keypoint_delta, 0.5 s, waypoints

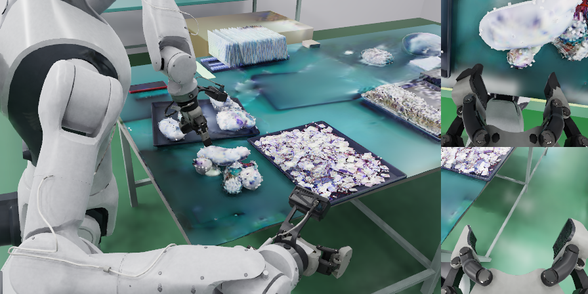R 201 566 562, 62 34 70, 75 0 -66, 121. L -61 569 990, 22 96 16, 57 0 -82, 84. Camera 690, 0 52 85, 100 0 0

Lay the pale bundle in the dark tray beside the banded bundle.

R500500500 L501498495505499496499501502
